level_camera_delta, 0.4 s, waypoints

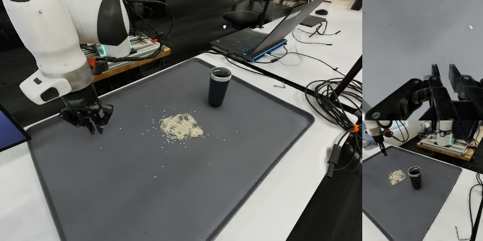R -244 398 341, -3 100 2, 99 2 14, 19. Camera 463, 1 72 69, 100 -2 0

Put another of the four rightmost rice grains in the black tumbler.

R501544481497499497499
